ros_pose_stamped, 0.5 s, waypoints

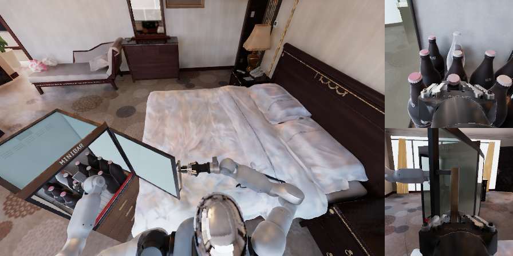R 388 152 419, -2 99 -14, 100 2 0, 17. L 346 832 301, 27 79 -56, 94 -33 -1, 24. Camera -68 73 1261, 70 0 -72, 1 -100 1
right_pose: {position: {x: 0.3879, y: 0.1515, z: 0.4194}, orientation: {x: -0.528, y: -0.540, z: -0.459, w: 0.468}}
right_gripper: {position: 0.0172}
left_pose: {position: {x: 0.3456, y: 0.8323, z: 0.3005}, orientation: {x: -0.721, y: -0.508, z: -0.381, w: 0.278}}
left_gripper: {position: 0.0237}

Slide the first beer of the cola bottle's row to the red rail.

right_pose: {position: {x: 0.3918, y: 0.1493, z: 0.4204}, orientation: {x: -0.530, y: -0.538, z: -0.462, w: 0.465}}
right_gripper: {position: 0.0000}
left_pose: {position: {x: 0.3498, y: 0.8325, z: 0.3121}, orientation: {x: -0.716, y: -0.506, z: -0.393, w: 0.278}}
left_gripper: {position: 0.0000}
